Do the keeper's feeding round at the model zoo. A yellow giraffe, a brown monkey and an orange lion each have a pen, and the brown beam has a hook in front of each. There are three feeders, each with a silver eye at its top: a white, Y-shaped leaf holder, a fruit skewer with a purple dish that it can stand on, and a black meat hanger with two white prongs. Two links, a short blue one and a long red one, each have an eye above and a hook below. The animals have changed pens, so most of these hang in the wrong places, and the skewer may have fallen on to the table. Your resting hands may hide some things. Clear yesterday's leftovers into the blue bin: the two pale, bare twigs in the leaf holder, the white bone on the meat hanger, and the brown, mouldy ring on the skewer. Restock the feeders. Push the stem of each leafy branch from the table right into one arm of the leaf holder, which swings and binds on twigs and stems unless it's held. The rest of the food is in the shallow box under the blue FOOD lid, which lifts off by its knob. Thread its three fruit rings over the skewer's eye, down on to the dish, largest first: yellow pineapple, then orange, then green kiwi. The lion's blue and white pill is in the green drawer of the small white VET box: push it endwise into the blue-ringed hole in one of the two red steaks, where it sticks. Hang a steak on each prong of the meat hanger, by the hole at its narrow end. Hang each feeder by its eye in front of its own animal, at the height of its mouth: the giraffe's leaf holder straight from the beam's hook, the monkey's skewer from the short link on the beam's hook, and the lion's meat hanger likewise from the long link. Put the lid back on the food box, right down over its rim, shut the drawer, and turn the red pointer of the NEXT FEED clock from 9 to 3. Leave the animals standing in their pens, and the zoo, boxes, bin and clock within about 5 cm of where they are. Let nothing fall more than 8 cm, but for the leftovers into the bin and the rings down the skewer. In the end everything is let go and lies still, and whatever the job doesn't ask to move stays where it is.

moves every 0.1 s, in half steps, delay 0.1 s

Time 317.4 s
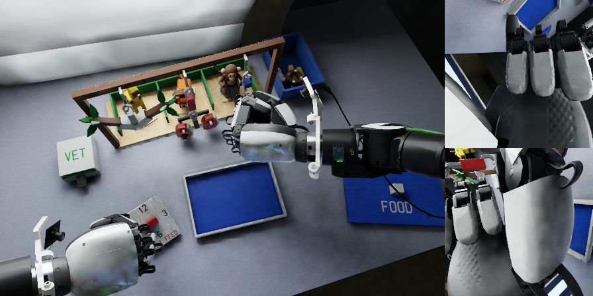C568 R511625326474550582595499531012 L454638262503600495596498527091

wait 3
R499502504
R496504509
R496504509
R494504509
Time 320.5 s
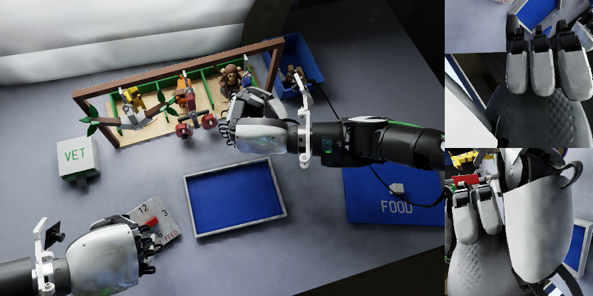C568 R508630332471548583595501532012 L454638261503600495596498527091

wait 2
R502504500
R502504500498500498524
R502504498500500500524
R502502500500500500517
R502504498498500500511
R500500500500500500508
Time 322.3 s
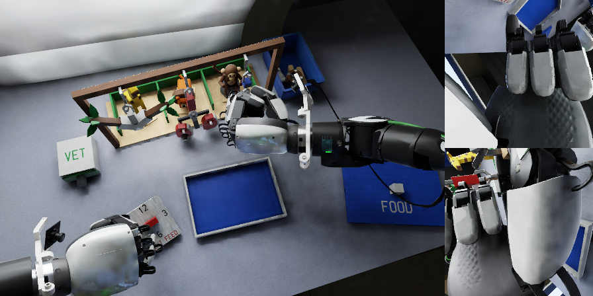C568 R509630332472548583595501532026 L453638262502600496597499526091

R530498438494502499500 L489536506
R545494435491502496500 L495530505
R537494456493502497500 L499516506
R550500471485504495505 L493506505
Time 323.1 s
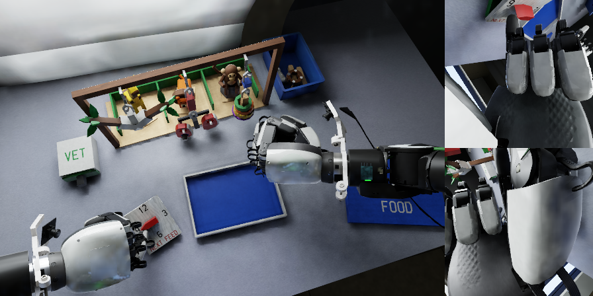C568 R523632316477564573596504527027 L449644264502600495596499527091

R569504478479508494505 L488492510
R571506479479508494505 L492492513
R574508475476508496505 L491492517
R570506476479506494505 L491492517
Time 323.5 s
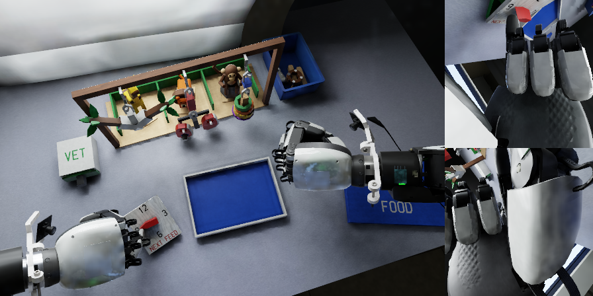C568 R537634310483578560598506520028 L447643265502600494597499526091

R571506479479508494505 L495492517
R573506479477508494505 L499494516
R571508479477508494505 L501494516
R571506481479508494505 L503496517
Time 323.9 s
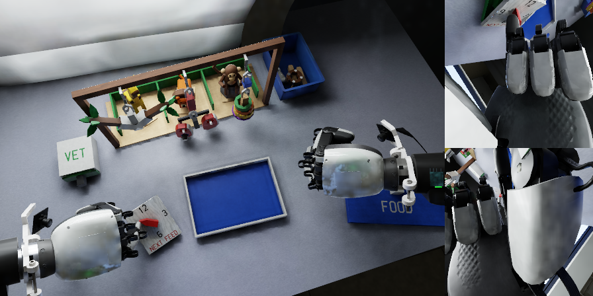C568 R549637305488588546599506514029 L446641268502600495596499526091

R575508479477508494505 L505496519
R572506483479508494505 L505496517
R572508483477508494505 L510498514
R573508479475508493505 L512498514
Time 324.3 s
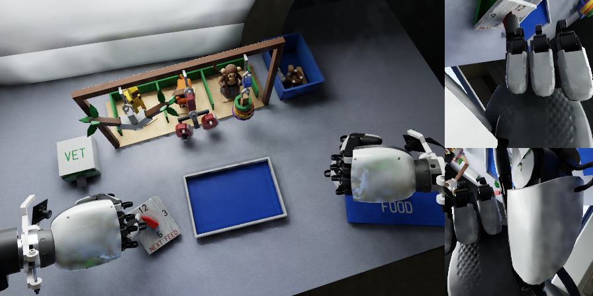C568 R562639300493595530600506507030 L446640271502600495596499527091

R569508480479506494505 L514500513
R566508482479506494505 L516500511
R563510481479506494505 L517502507
R554510484483506495505 L517502505
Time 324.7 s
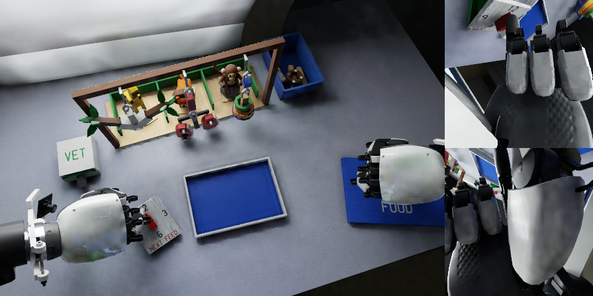C568 R574640296497599515600503501031 L448640273502600496596499527091

R545510486487504495500 L516502503
R527508489490502498500 L512502502
R522508492492502499500 L512502500
R520508493492502499500 L512502500
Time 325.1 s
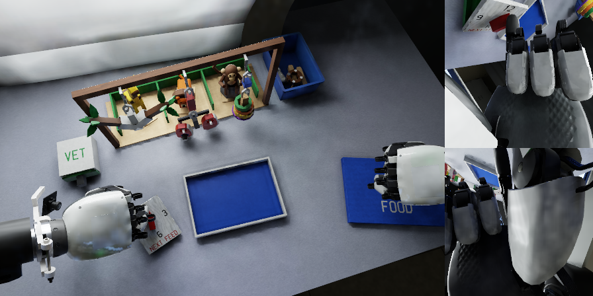C568 R580642294499600507600501499032 L449640274502600496596500527091

R520508493492502499500 L512502500
R517506495494502499500 L512502500
R515506497494502499500 L513502498498502498500
R515508495494502499500 L513502498
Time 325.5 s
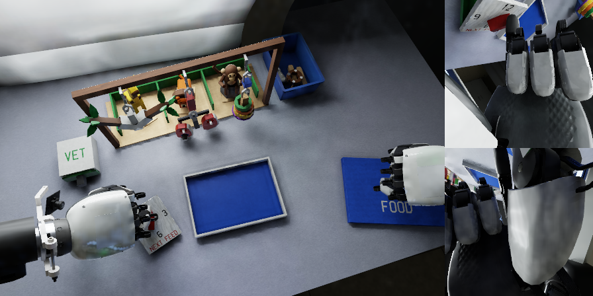C568 R583643292500600502600500497032 L451640274502600495596499527092

R515506497494500499500 L512502500
R511506496 L510502500
R506502499 L508502500
L506502499
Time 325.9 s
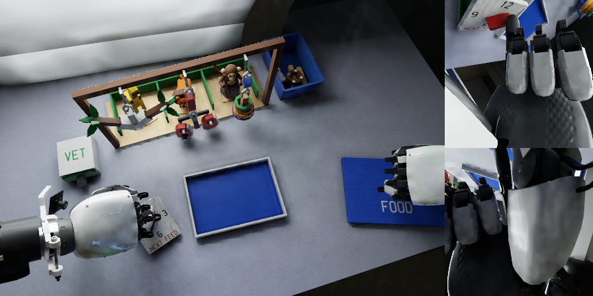C568 R585644292500600499600500496032 L452641274502600495596499527092

L504502499
L504500499
L504500499
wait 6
R502512500 L504502499
R502522500 L506502499
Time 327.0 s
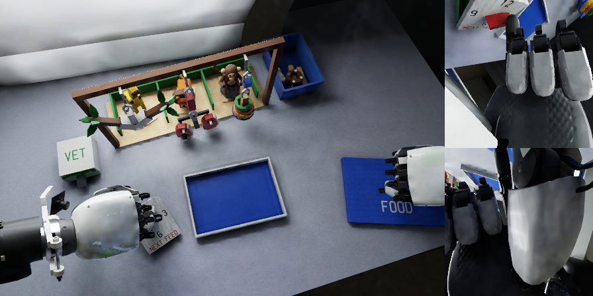C568 R585644292500600499600500497032 L452641274503600495596499527092

R503526496 L506502499
R503524494500502500500 L504502499
R503520496 L504502499
R503516496
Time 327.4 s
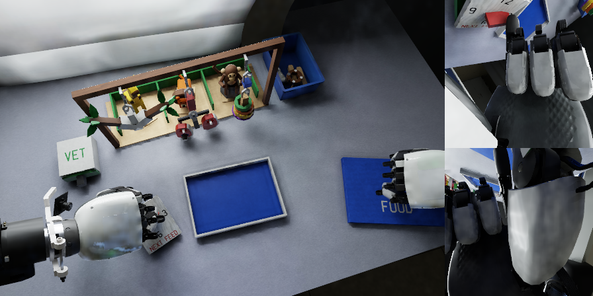C568 R586648291500600500600500497032 L453641274503600495596499526092

R500512498 L505504497
R500510500 L507506493
R500508500 L507506493
R500504500 L505504495
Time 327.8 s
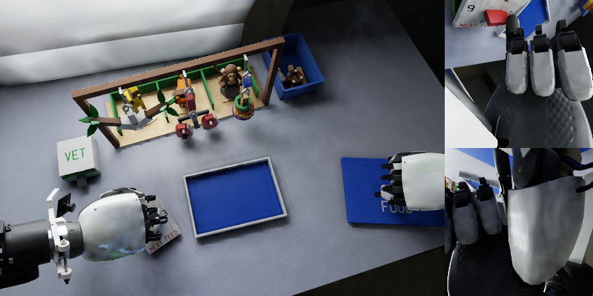C568 R586650291500600500600500496032 L455642273503600495596498526092

hold
hold
hold
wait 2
R498502500500500500466
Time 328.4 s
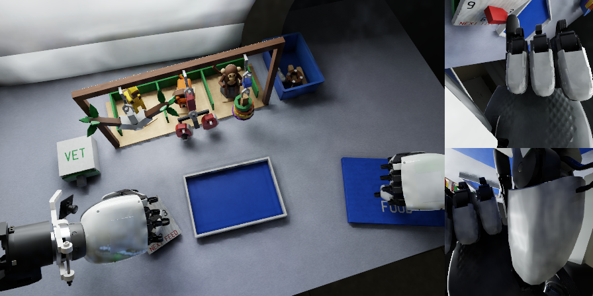C568 R586650291500600500600500496032 L455642273503600495596498526092

R498502502500500500466
R498502500500500500481
R498502500500500500487
R498502500500500500487
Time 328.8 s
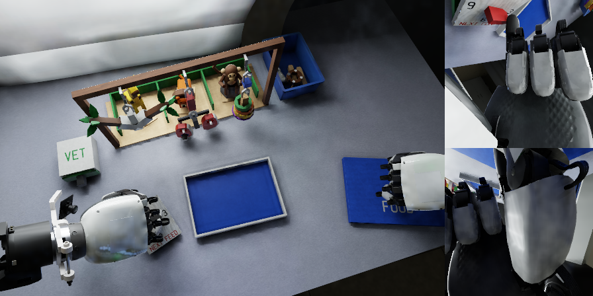C568 R586650291500600500600500496017 L455642273503600495596498527092

R498502500500500500487
R496472499 L498492502
R494442497 L495482503
R496446499 L498484502
R471460505502496500490 L498468498
R443474501500494500490 L502454490
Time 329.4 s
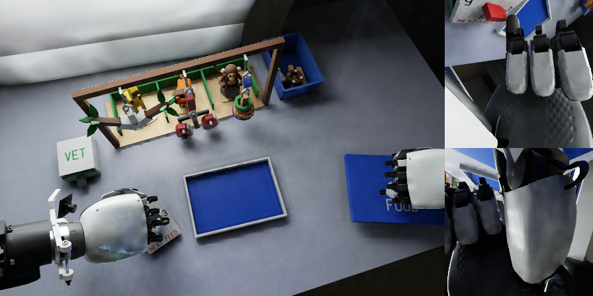C568 R585643291502600499600498497017 L456640272503600494596499526092

R439480501502494502490 L501456492
R434484504504494503490 L476466487
R430490503502494500490 L455470481
R418490503504494503490 L443468477
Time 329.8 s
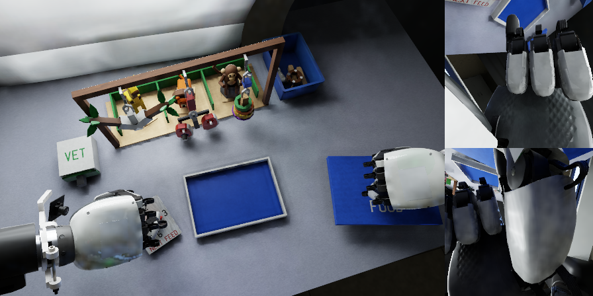C568 R573642290503600498600497501017 L453633269503600494597498525092

R440490503503496505490 L459478488
R441492501503496505490 L457480488
R435496498502494502490 L448478482
R419496497501492504490 L444476475
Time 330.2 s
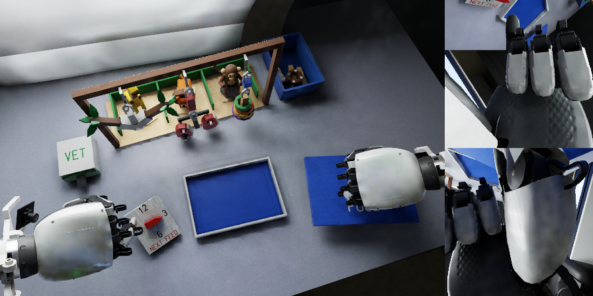C568 R562642290503600500600497504017 L445629265503600494597498525092

R436494496501494506490 L456480488
R436496496501494504490 L480488496
R430498495500492502490 L496494501
R415494498502492502490 L502496500
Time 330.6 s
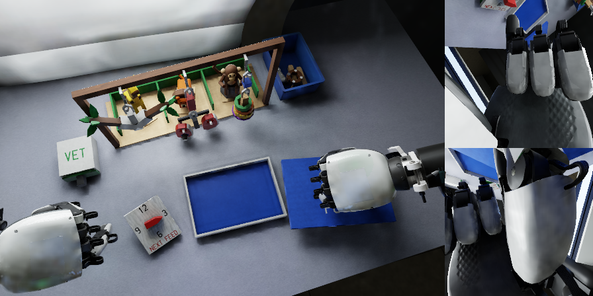C568 R551642290503600499600497508017 L438627264502600495596500527092

R436494496501494504490
R436496494501492504490
R430498493500492502490
R417496499502492502490
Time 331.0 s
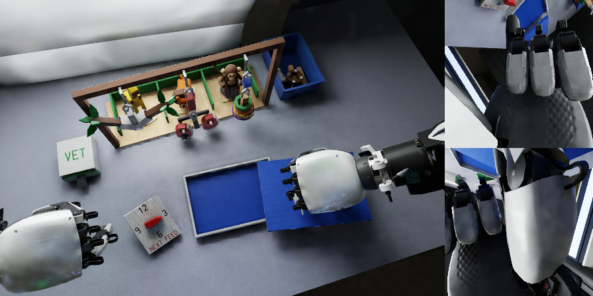C568 R539642290503600500599497511017 L438627264502600495596499526092

R438494494501494504490
R436496492501492504490
R432500493500492502490
R419498499502492502490
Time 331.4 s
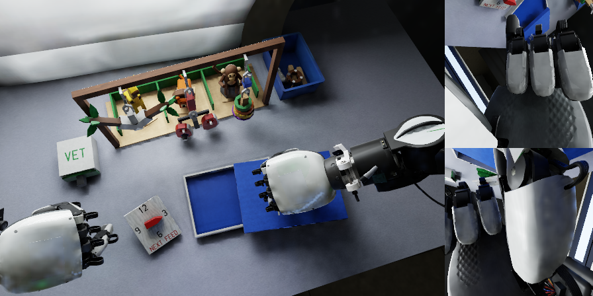C568 R527641289502600500599498515017 L439626264502600495596499526092

R415496496499490504490
R423496496499490504490
R438498496502494502490
R450500497502494502490
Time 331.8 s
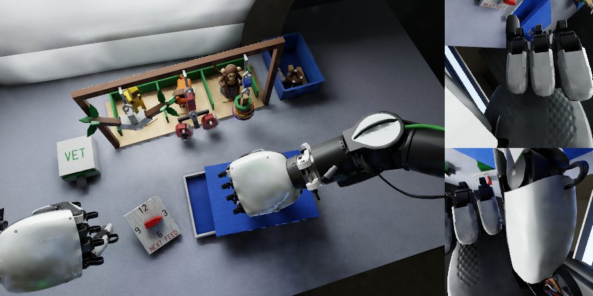C568 R515641288501600499598499519017 L439626264502600495596499526092

R460500497
R470506498
R478510500
R486512499500498500490
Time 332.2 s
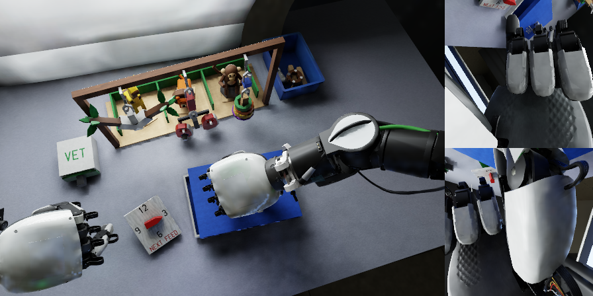C568 R508642288500600500598500522017 L439626264502600495596499526092

R490512498
R490514498
R490514498498498498490
R492512499
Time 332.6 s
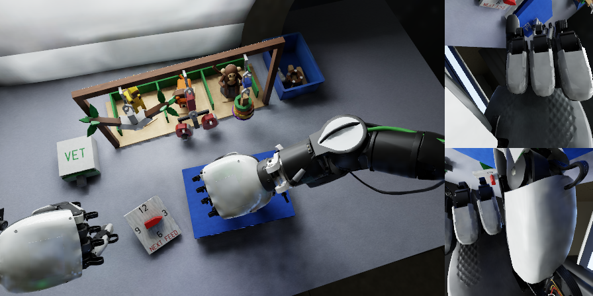C568 R505644288500600500597500522017 L439626264502600495596499526092

R496506499
R498504498
hold
hold
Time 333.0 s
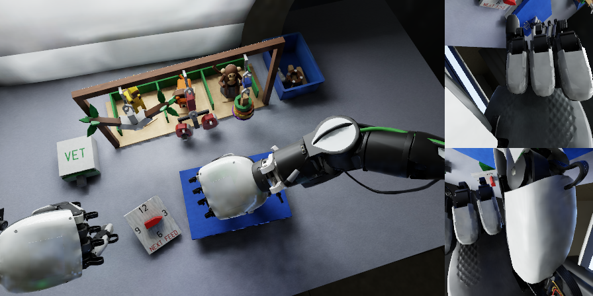C568 R504644288500600500597500523017 L439626264502600495596499526092

hold
R504502501
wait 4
R500502500
R500506500
R500510500
R500514500
R498512498
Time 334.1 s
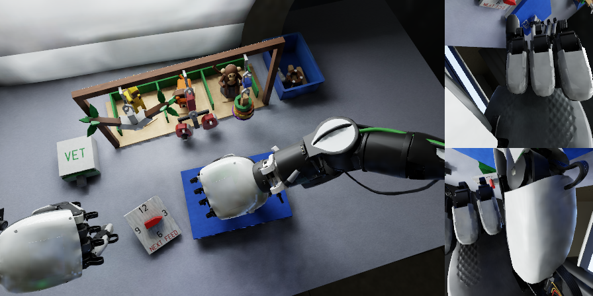C568 R504646288501600500597499523017 L439626264502600495596499526092

R498510498
R500508498
R500508500
R500508500
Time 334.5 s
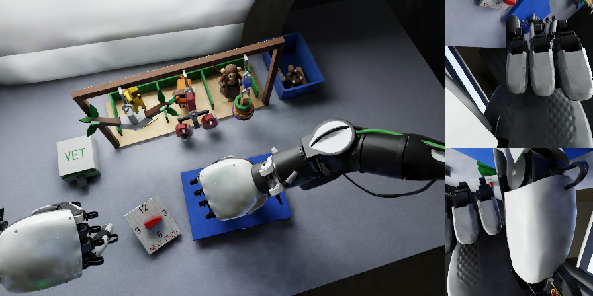C568 R504647288501600500597500523017 L439626264502600495596499526092

R502510500
R500500500
hold
hold
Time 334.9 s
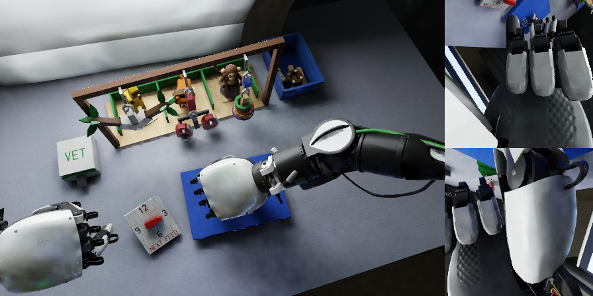C568 R504647288500600499597500523017 L439626264502600495596499526092

hold
hold
R500502500500500500523
R500502500500500502523
R500502500500500500518
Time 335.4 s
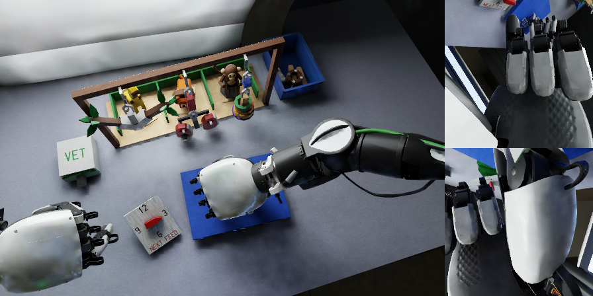C568 R504648288500600500597500523023 L439626264502600495596499526092

R500500498500500500511
R498498500500500502508
R500498500500500502506
R500500500500498500505
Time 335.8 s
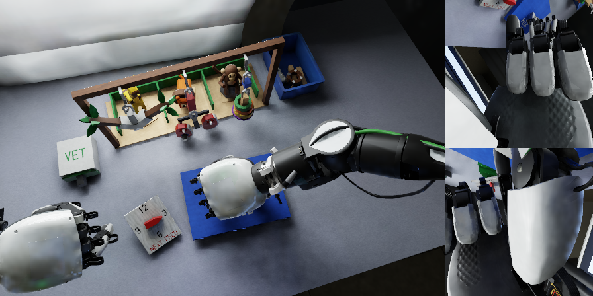C568 R504648288500600500597500523029 L439626264502600495596499526092

R500500500500500500505
hold
hold
hold
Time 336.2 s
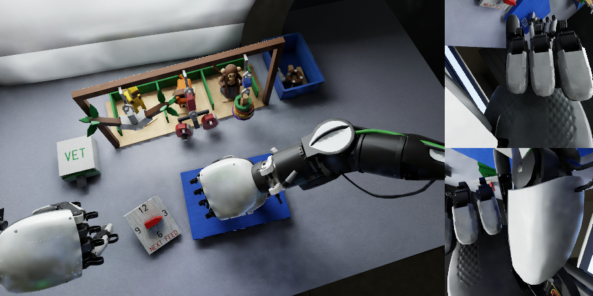C568 R504648288500600500597500523030 L439626264502600495596499526092

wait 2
R504468499
R506436499
R529432507
R552446514
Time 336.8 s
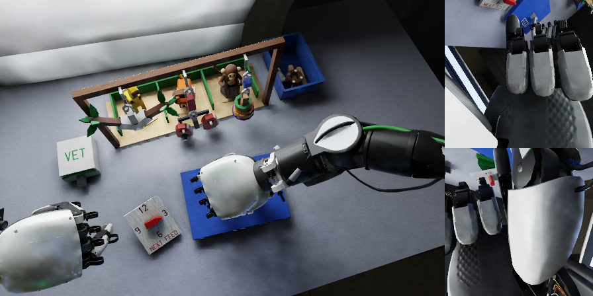C568 R505642287501600498597500523030 L439626264502600495596499526092

R555472512
R563482512
R572486509
R577488504
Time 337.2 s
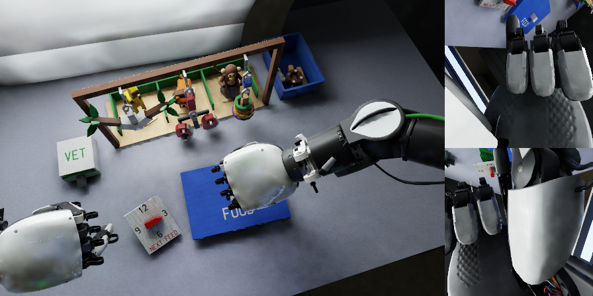C568 R516635289499600500597501524030 L439626264502600495596499526092

R583488512
R583486513
R581486513
R583486513
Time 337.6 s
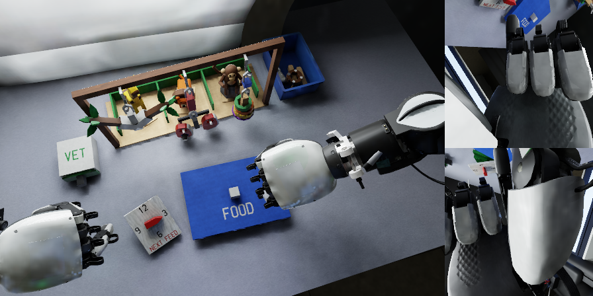C568 R530633290499600500597501525030 L439626264502600495596499526092

R581486513
R573488512
R553490510
R543492508
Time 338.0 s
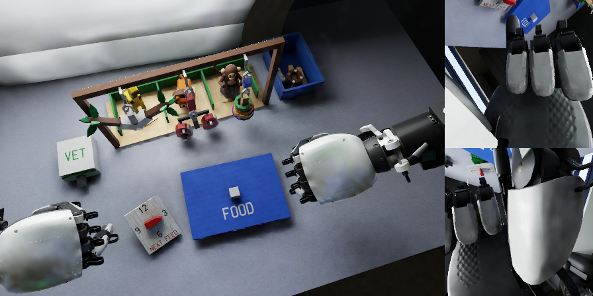C568 R542631292500600500597500524030 L439626264502600495596499526092

R537494507
R534496504
R530496504
R524496504
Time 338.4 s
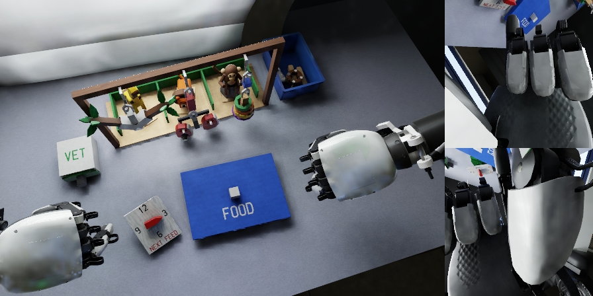C568 R547630292500600500597500524030 L439626264502600495596499526092

R522496504
R520496504
R520496504
R518498503
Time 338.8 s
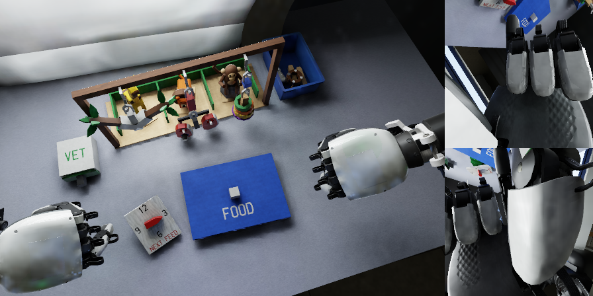C568 R550629293500600500597500524030 L439626264502600495596499526092

R512498502
R508500501
R504500503
hold
